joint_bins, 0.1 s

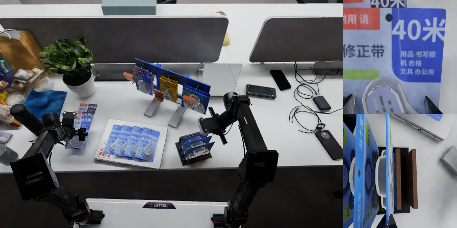R joints 3 103 93 -79 -31 -108, 336 -201 157, -5 51 -86, 94 31 13, 2. L joints 24 90 55 -24 15 25, 361 415 68, 51 -3 -86, -7 -100 0, 69. Camera -103 -48 987, 54 0 -84, 3 -100 1

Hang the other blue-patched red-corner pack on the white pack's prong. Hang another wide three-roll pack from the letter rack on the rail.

128 128 128 128 128 128 0 123 126 126 137 129 122 80
